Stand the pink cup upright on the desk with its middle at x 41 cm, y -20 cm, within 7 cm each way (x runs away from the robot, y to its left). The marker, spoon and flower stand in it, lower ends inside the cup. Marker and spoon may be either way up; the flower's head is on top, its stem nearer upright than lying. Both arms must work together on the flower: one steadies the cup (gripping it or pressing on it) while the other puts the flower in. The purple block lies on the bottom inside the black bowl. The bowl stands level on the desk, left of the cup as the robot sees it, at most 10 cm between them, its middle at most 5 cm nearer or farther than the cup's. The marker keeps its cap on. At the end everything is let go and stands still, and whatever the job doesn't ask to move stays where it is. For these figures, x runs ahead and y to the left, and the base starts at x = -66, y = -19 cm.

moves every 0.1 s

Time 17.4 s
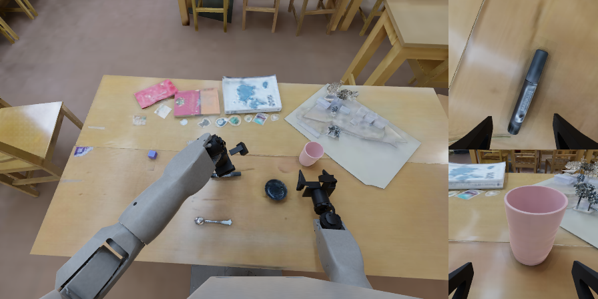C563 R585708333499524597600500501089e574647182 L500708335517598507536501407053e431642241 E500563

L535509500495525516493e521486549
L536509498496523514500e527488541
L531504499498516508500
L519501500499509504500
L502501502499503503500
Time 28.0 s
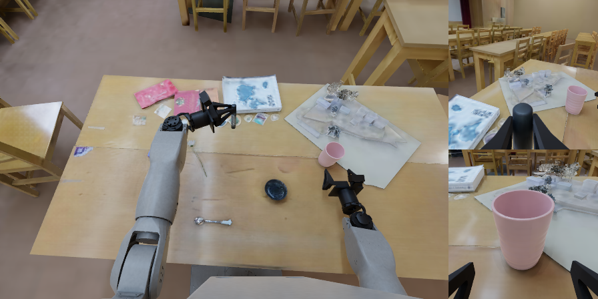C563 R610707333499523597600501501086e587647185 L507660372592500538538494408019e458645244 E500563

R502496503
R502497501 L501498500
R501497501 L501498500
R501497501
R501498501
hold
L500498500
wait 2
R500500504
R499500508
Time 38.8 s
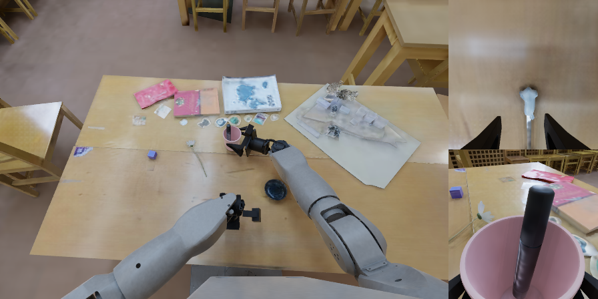C563 R505710371411522541542500591074e568640258 L503716286500600499495499400039e424644215 E500563

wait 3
L498501498
L496504497
L493511494500499500500e511503476
L491517492500498500500e516505470
L496522484
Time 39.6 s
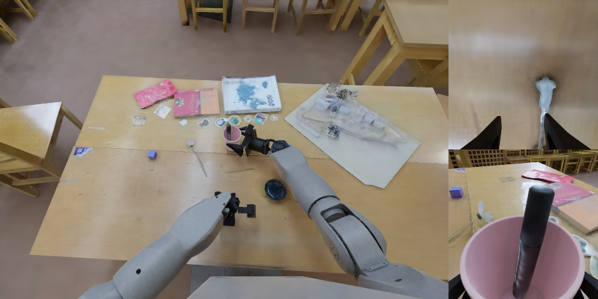C563 R505710371411522541542500591074e568640258 L500719289499600503498503400039e427646210 E500563

L502522480496500499500
L500514491e515503484
L498508499e517503485
L501503498500500500460
L505503492498500499460
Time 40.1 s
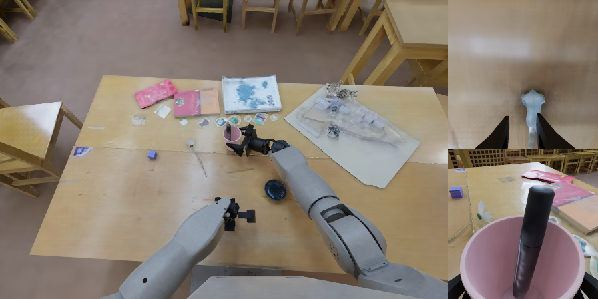C563 R505710371411522541542500591074e568640258 L500723287500600502498502400025e432647204 E500563

L502502494499500500475
L500501496499500500495
L499501498
L499501498
L499500498
L499495498
L499490499
L501478507500499496500
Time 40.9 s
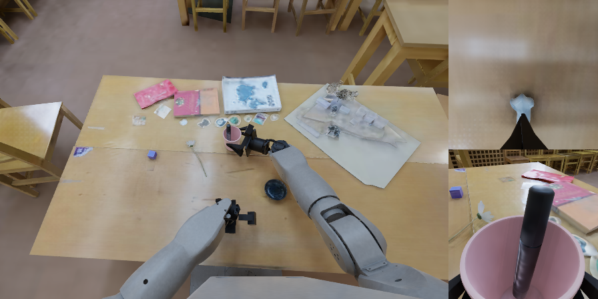C563 R505710371411522541542500591074e568640258 L501723284501600499498499400000e433647203 E500563

L502467517501498492500e505500494
L503456531501496485500e508501496
L507452539502495480500
L513451542502495476500
L511450549504494475500
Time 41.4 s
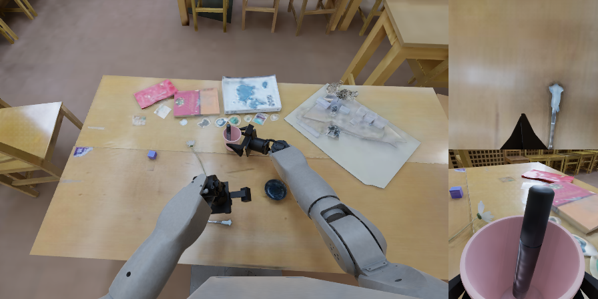C563 R505710371411522541542500591074e568640258 L502704300531595500506498400000e436648204 E500563

L509449555505493474500
L509448555505494474500
L511449553505495474500
L510451553505494474500
L510453553506494475500
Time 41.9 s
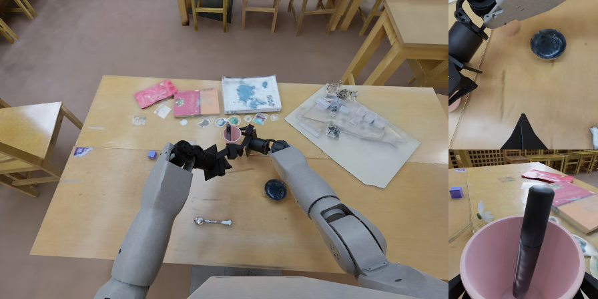C563 R505710371411522541542500591074e568640258 L504680326569571513518501402000e446650214 E500563

L510452554507494475500
L509459553507494474500e526499530
L509465552508494473500e527497530
L507481550508493473500
L507489549509493473500
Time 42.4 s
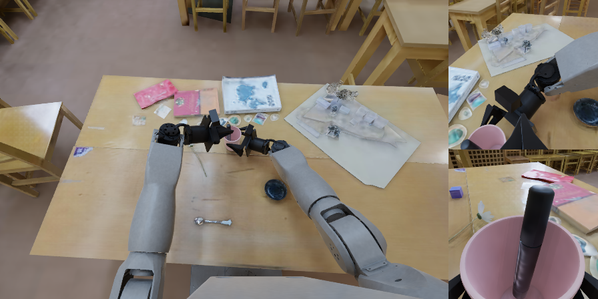C563 R505710371411522541542500591074e568640258 L506664352591529530530504405000e458649227 E500563

L510496541508495475500
L509498536508496479500e514492530
L506498527506497486500e504493523
L501498519504498492500
L498497510502498497500
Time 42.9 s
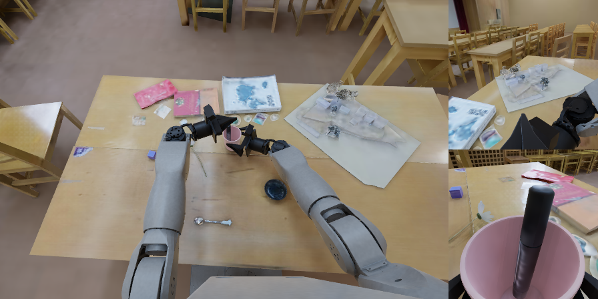C563 R505710371411522541542500591074e568640258 L509665365593500537537505407000e465647238 E500563

L498496505
L501496501
L501496501
L501496501
L501496500
L501497500
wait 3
L499503494499501503514
L498508488497502506506
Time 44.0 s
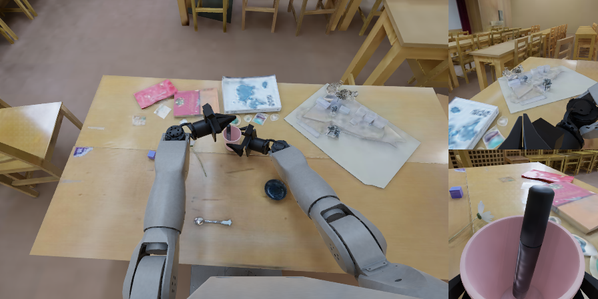C563 R505710371411522541542500591074e568640258 L509665365593501537537504407004e464647237 E500563

L496518472494503514506
L492528460492504520500
L489537447491506526508e461506459
L487542442490507529507e456503459
L485542439491507531510
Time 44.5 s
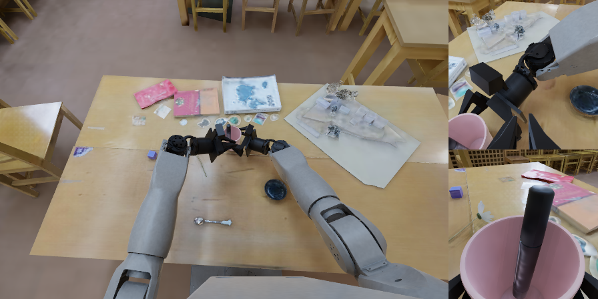C563 R505710371411522541542500591074e568640258 L509681343587543524526503403012e452650222 E500563

L484540440492506531507
L486539440493507531511
L489538439493508531507
L488537441494507531510
L486537442495507531507
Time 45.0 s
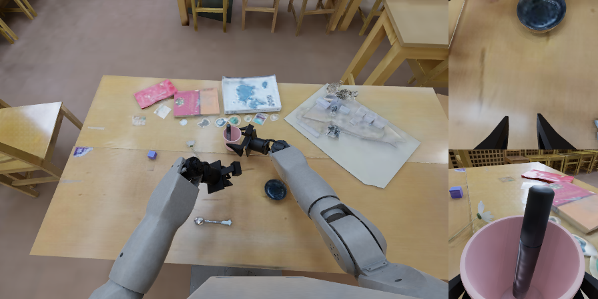C563 R505710371411522541542500591074e568640258 L504700317557581510514502401026e438649209 E500563

L486537441496508531511e468490488
L486536442497508531507e473491493
L485531450498507528509
L487527459500506525506
L491517473500504517505
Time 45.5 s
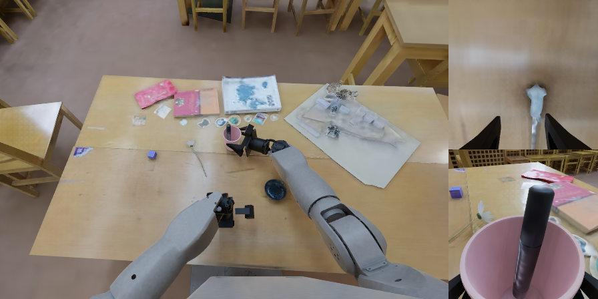C563 R505710371411522541542500591074e568640258 L501719286508600500499500400041e429646204 E500563

L493511484500503511500e507500493
L493504496500500506500e508501493
L497502499
L503501495
L500500498
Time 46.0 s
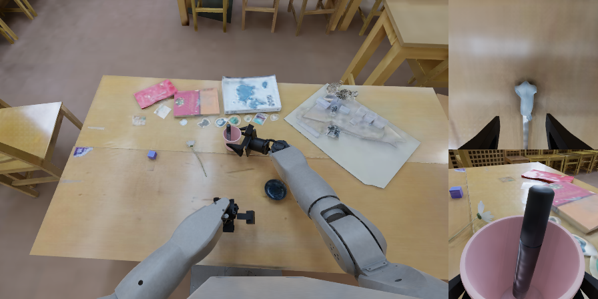C563 R505710371411522541542500591074e568640258 L499721285500600501497501400042e430646203 E500563

hold
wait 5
L500502499
L501505499
L501506499
L502505499e515502488
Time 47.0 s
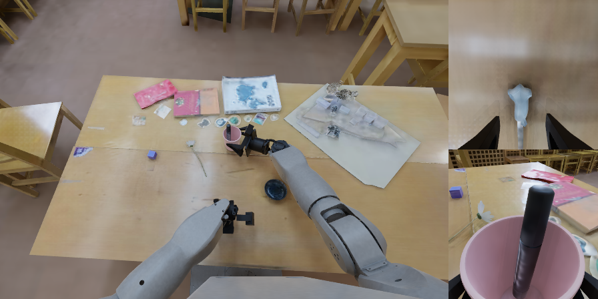C563 R505710371411522541542500591074e568640258 L498723284499600500498500400042e431647203 E500563

L503505499e518503486
L506506496
L507506495
L500500500
L500500500
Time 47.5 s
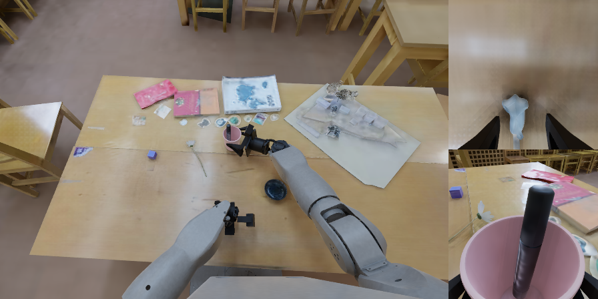C563 R505710371411522541542500591074e568640258 L499726283499600499498499400042e436648199 E500563

hold
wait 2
L500498501
hold
L500500502
L500501503
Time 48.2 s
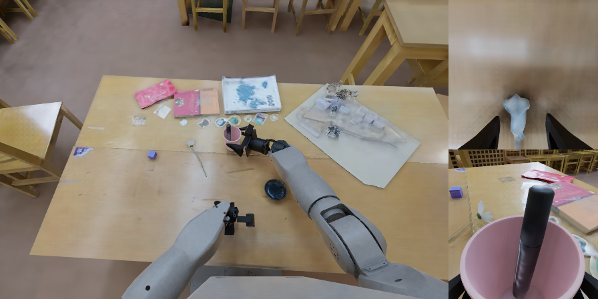C563 R505710371411522541542500591074e568640258 L499726283499600500498500400042e436648199 E500563

L500502502
L501502501e512501494
L502503500e514501493
L503504498
L504504495
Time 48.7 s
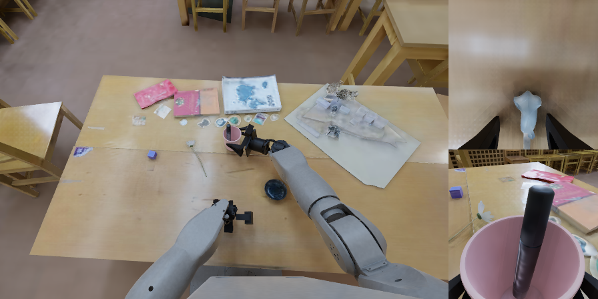C563 R505710371411522541542500591074e568640258 L498727285499600501498501400042e439648198 E500563

L500500500500500500500
hold
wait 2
L500500499500500500460
L500500500500500500460
L500500500500500500472
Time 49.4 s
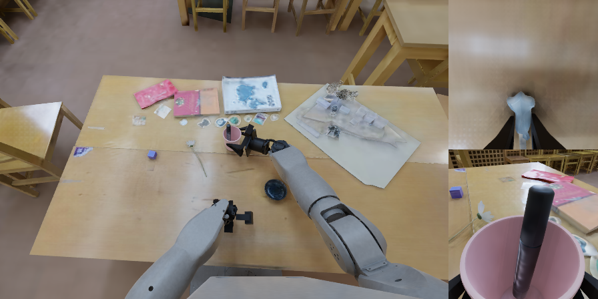C563 R505710371411522541542500591074e568640258 L498727286499600501498501400016e439648198 E500563

L500499499500500500485
L500499499500500500485
L500500499500500500485
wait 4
L500494499
L500489500
L502477507500499496490
L503466516500498492490
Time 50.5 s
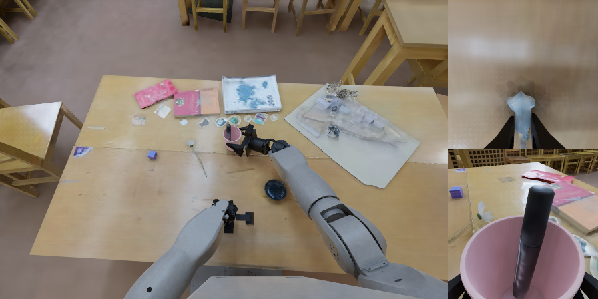C563 R505710371411522541542500591074e568640258 L499725285500600500498500400016e438648198 E500563

L504454533502496485490e502499504
L504449544503495481490e505501508
L507447551503494476490
L514447552503495474490
L514447553504494473490
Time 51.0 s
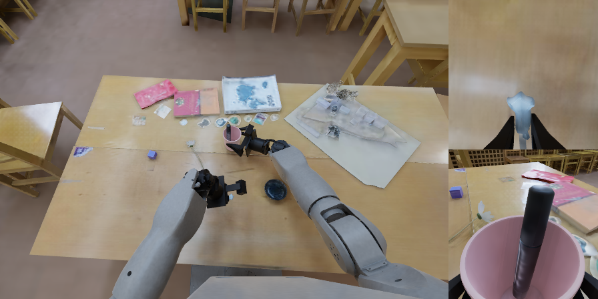C563 R505710371411522541542500591074e568640258 L501702305539592502508499400016e441649203 E500563

L512446556506494474490
L511447556506494474490
L512448555506494474490
L512450554506494474490e522500531
L512450554506494474490e522499533
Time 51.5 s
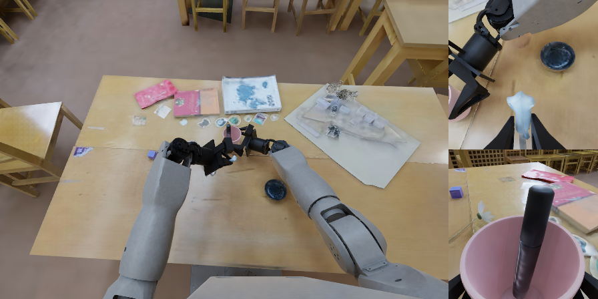C563 R505710371411522541542500591074e568640258 L505678331575564517520502402016e452650215 E500563

L508457554507494474490
L507463554509494474490
L511477550509494473490
L512486548509494472490
L511494542508495475490e518492532
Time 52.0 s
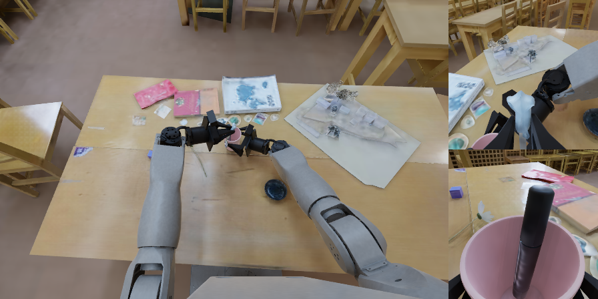C563 R505710371411522541542500591074e568640258 L508667356592519533533504406016e464649230 E500563

L509496537508496479490e509491532
L503496527506497487490
L499495521504497491490
L501493511503499495490
L503494504e496497505
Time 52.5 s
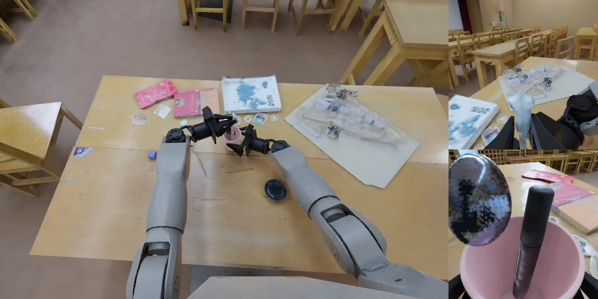C563 R505710371411522541542500591074e568640258 L509668365592499538538504408016e467647239 E500563

L501494502e494499501
L498495501
L495495503
L496496502
L499495501
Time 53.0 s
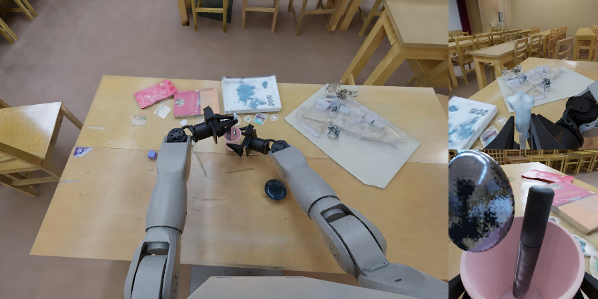C563 R505710371411522541542500591074e568640258 L510668365593499538538504407016e466647239 E500563

L500495501
L500497501
L500498501
L500498501
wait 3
L499499501501499501490
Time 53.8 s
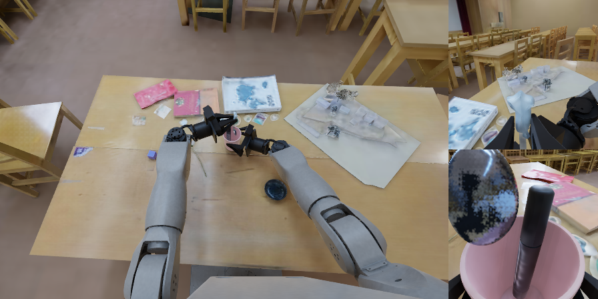C563 R505710371411522541542500591074e568640258 L509667366593499538538504408016e466647239 E500563

L499500502501497501490
L498503504502494501490
L499504505504492502490e495501492
L500515503503494502490e492500494
L501524500502497502490
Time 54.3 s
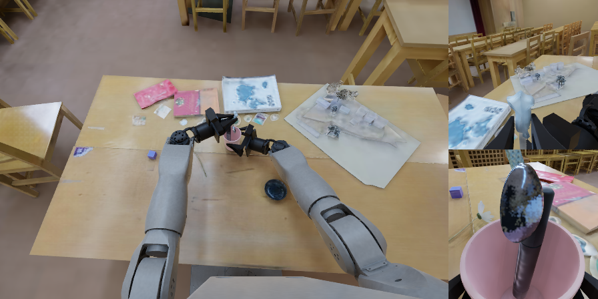C563 R505710371411522541542500591074e568640258 L510670368589499546546511412016e465647238 E500563

L498531502
L499535502
L502530501501500500490
L503525500503500500490e493496511
L503521498505500501490e492496508
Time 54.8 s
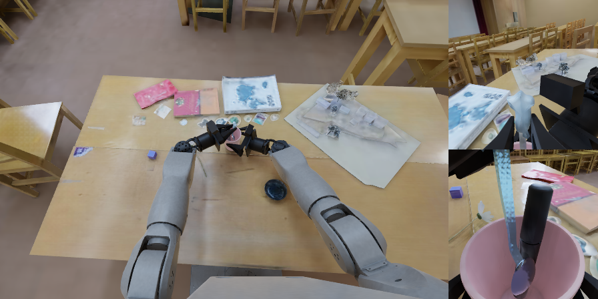C563 R505710371411522541542500591074e568640258 L510686368588498547547514413016e464646241 E500563

L501521496505501502490
L498519497504499502490
L500518497504500502490
L502512498503500501523
L502508499502500500523
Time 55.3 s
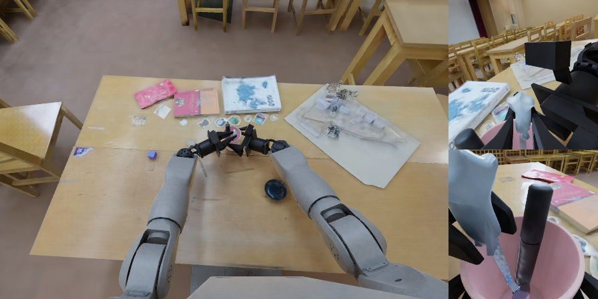C563 R505710371411522541542500591074e568640258 L510694366588497547546521414026e463645244 E500563

L502502500501500500519
Le496498501
L497497497
L492494494
L480490491499500501500
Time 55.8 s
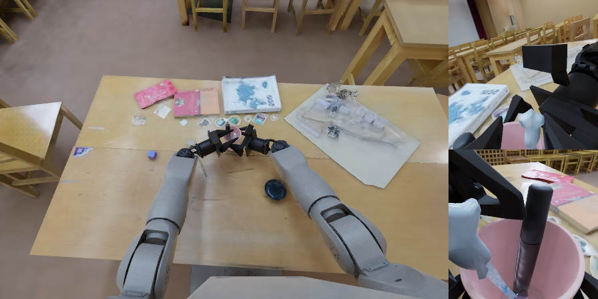C563 R505710371411522541542500591074e568640258 L510693365589497546546522414036e461645244 E500563

L475490485498502503500
L471497484495506508500
L469502487493509511500
L468509493492512516500
L470510501492515520500
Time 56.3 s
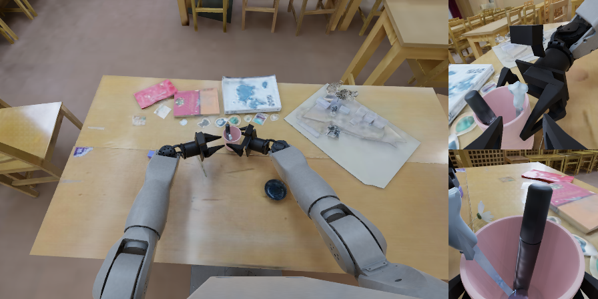C563 R505710371411522541542500591074e568640258 L496696357593518531528518406036e449646240 E500563

L473510505493517522500
L472508509495516521500
L474510506496516522500
L477510504497516523500
L482507504499517523500
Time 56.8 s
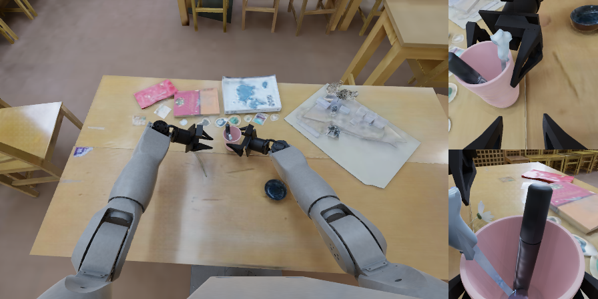C563 R505710371411522541542500591074e568640258 L485702358584555500491514401036e438638255 E500563

L484505503500518523500
L486504504503518523500
L486503506505518522500
L486504504506518522500
L486503504507519522500
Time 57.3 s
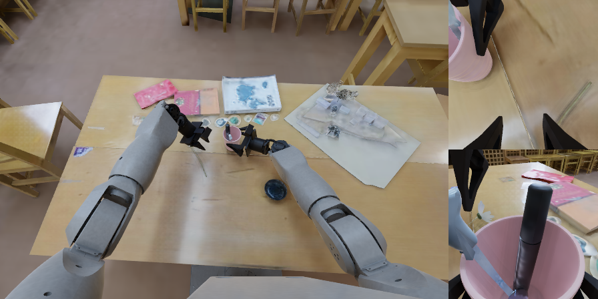C563 R505710371411522541542500591074e568640258 L479707358551584481455508411036e435632265 E500563

L485504503509519521500e487489509
L487502503511520519500e485490506
L485502504514520519500
L485502505515520518500
L488502503514518515500
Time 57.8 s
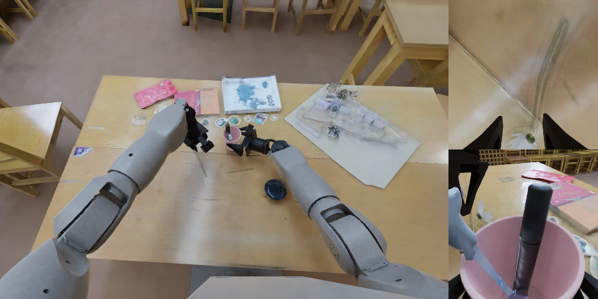C563 R505710371411522541542500591074e568640258 L472711358513599489425502434036e429629266 E500563

L491502502512517513500
L493500501509512509500
L496500500506508505500
L499499500503503501500
L499498500
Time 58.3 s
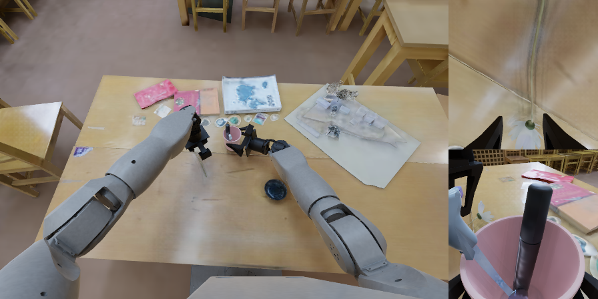C563 R505710371411522541542500591074e568640258 L469712358500600499415500447036e425629264 E500563

L501498500
L502498500
L502498500
L502498500
L502498500
L501499500
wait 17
L498503501
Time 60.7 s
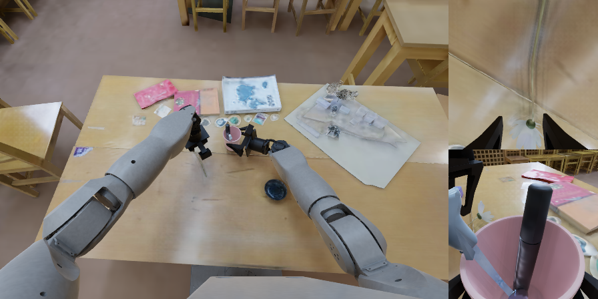C563 R505710371411522541542500591074e568640258 L469712359501600500415500447036e425629264 E500563

L495508502500499500500
L490518503500498501500
L486527504500497501500
L490528502
L494525501499499500500
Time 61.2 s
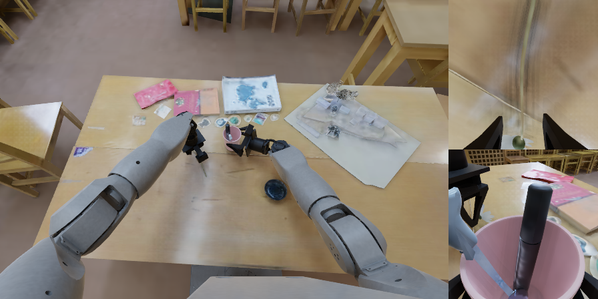C563 R505710371411522541542500591074e568640258 L464723360500600500417500444036e428629265 E500563

L499516501
L501509502
L502502502500500500463
L501499501500500500463
L500499500500500500477
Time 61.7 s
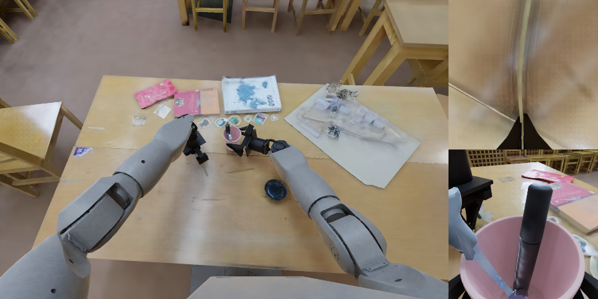C563 R505710371411522541542500591074e568640258 L464727360501600500417501444001e431629266 E500563

hold
hold
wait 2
L500494500
L500489500
L503479501503504502500
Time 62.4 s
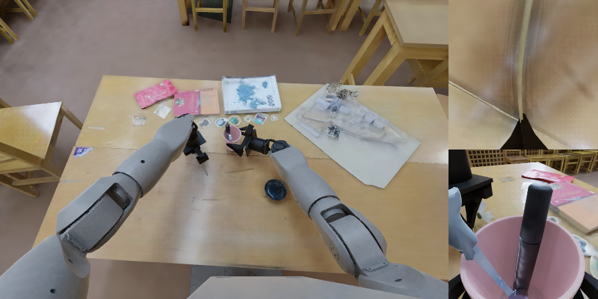C563 R505710371411522541542500591074e568640258 L465725360500600500416500445000e429629266 E500563

L507470502505507502500
L511462504510513504500
L514460504513518505500
L519459503516522504500
L521459504518523503500
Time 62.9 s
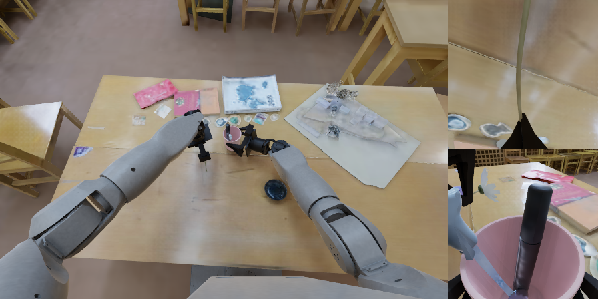C563 R505710371411522541542500591074e568640258 L473707363496597522405503470000e418626263 E500563

L520459505519524503500
L519458505519523502500
L519457506518523499500
L520455507519523498500
L518455508519522497500
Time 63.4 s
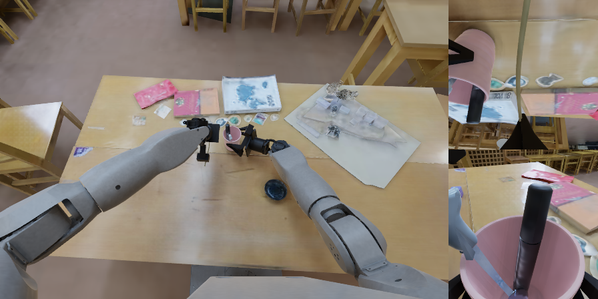C563 R505710371411522541542500591074e568640258 L485689365513585551401506514000e405620260 E500563

L519455508518522495500
L519456506517522493500
L518456507517522492500
L517461507517521490500
L517466507516521490500
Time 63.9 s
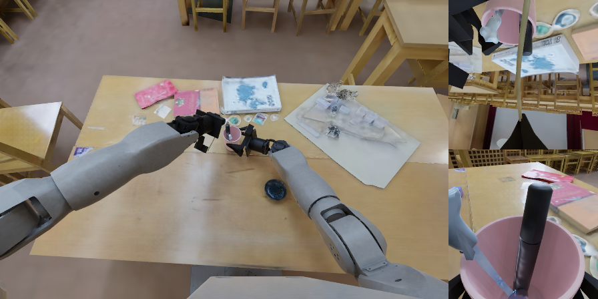C563 R505710371411522541542500591074e568640258 L497670368548562562417511554000e396611260 E500563

L518478505514521488500
L517487505513521487500
L512497508511519487500
L514501507510520486500
L516501506508517487500
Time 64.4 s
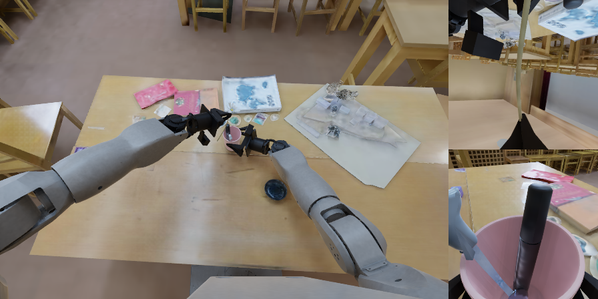C563 R505710371411522541542500591074e568640258 L505666369582534547447514583000e397610263 E500563

L515500506506515488500
L512499504504511491500e516499516
L508499505502506494500e511496514
L504495505501502497500
L500492507
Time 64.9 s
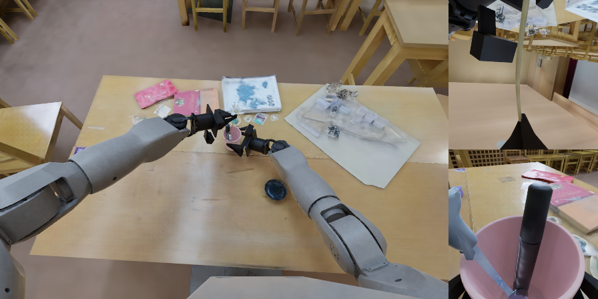C563 R505710371411522541542500591074e568640258 L510668369591523535461515591000e403611268 E500563

L500495503
L500497501
L500497501
L500498501
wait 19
L500498500501501499500
L500497501502502498500
L500496503504503496500
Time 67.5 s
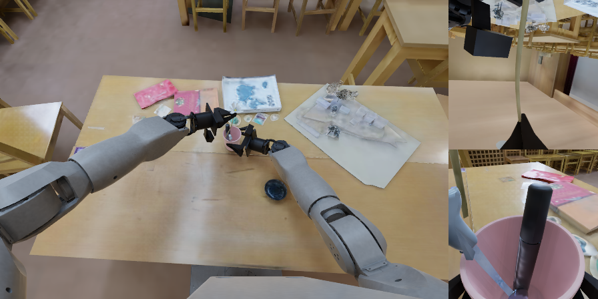C563 R505710371411522541542500591074e568640258 L509666370592519535462513592000e404612269 E500563

L500494504505504494500
L501495505505505494500
L501498505505505493500e514501509
L501508504504504495500
L500515504503503497500
